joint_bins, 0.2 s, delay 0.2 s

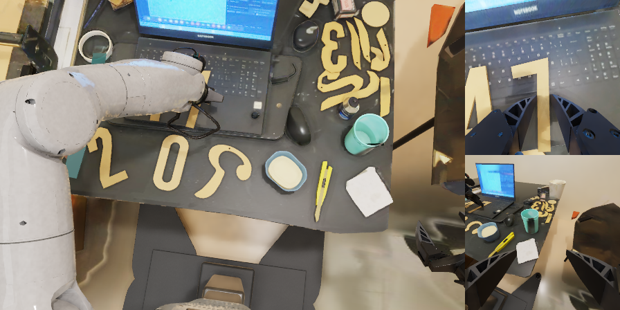R joints 4 51 -30 -120 51 8 33, 256 -429 179, 76 27 -58, 34 -94 1, 89. L joints 165 79 -116 -78 -161 16 19, 521 130 48, 29 -4 -96, -14 -99 0, 36. Camera 157 -7 998, 22 3 -97, 14 -99 0

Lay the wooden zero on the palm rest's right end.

128 128 128 128 128 128 128 253 122 127 127 124 126 131 131 115
